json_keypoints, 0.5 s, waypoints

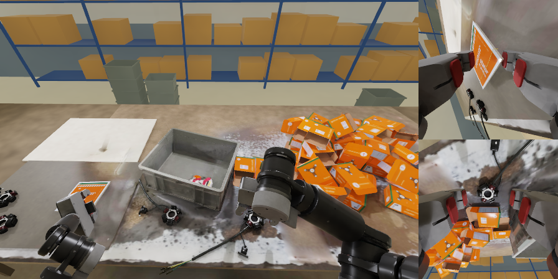R 429 -177 109, 24 -9 -97, 34 94 0, 106. L 521 529 51, 65 40 -65, -57 -32 -76, 71. Base. Camera 75 -1 768, 78 0 -63, 0 -100 0
{"right": {"points": [400.7, -166.7, 225.1, 407.4, -236.2, 108.9, 450.7, -117.9, 109.0]}, "left": {"points": [443.6, 480.9, 128.9, 495.3, 514.2, 16.3, 546.8, 543.4, 85.3]}, "base": [0.0, 0.0, 0.000]}

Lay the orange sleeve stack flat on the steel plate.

{"right": {"points": [399.5, -166.4, 224.7, 407.8, -236.4, 108.9, 450.1, -117.7, 108.8]}, "left": {"points": [418.6, 461.0, 139.0, 464.7, 491.1, 18.9, 527.3, 526.6, 102.7]}, "base": [-0.4, -0.2, 0.001]}
